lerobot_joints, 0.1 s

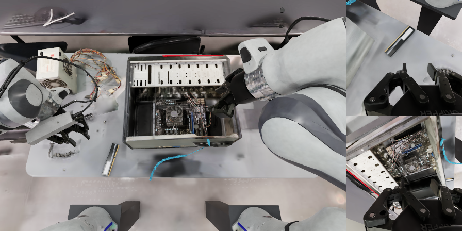R joints 51 -34 -30 -151 -2 137 -44, 396 -112 293, 15 34 -93, -92 39 -1, 61. L joints 25 -3 -9 -149 -11 121 -6, 311 363 100, -36 -28 -89, -50 86 -7, 51. Camera 169 20 797, 33 -1 -94, 1 -100 1
{"right_j1.pos": 51.0, "right_j2.pos": -34.0, "right_j3.pos": -30.5, "right_j4.pos": -151.1, "right_j5.pos": -1.7, "right_j6.pos": 137.1, "right_j7.pos": -43.9, "right_grip.pos": 69, "left_j1.pos": 24.8, "left_j2.pos": -2.7, "left_j3.pos": -9.2, "left_j4.pos": -149.4, "left_j5.pos": -11.4, "left_j6.pos": 121.2, "left_j7.pos": -6.0, "left_grip.pos": 57}

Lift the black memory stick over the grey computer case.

{"right_j1.pos": 51.0, "right_j2.pos": -34.0, "right_j3.pos": -30.5, "right_j4.pos": -151.1, "right_j5.pos": -1.7, "right_j6.pos": 137.1, "right_j7.pos": -43.9, "right_grip.pos": 68, "left_j1.pos": 21.0, "left_j2.pos": -11.7, "left_j3.pos": -12.4, "left_j4.pos": -158.6, "left_j5.pos": -8.2, "left_j6.pos": 124.6, "left_j7.pos": -0.2, "left_grip.pos": 57}
